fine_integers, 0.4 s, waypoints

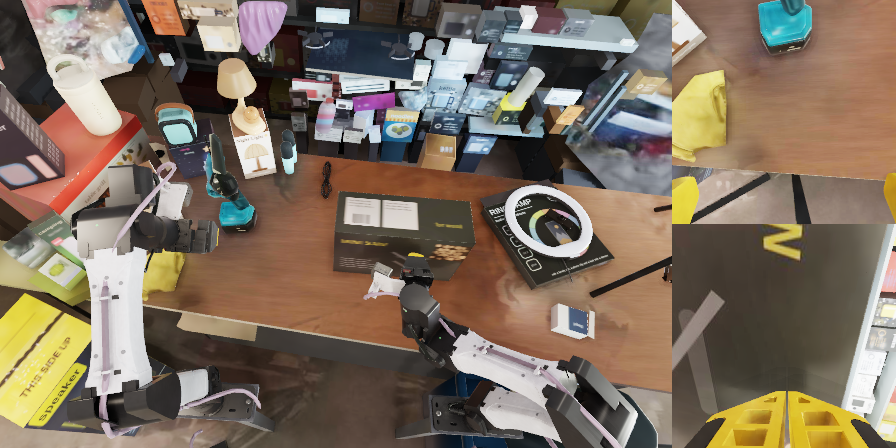R 311 -148 192, 98 -7 -17, 18 4 98, 0. L 273 349 309, 47 -1 -88, -1 -100 1, 94. Camera -87 32 956, 53 1 -85, 5 -100 2
31072,-14835,19210,13320,13105,10393,0,27297,34935,30874,30352,-131,7599,9400

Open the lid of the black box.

33287,-14390,20746,13310,13060,10938,0,27298,34933,30878,30351,-131,7602,9400
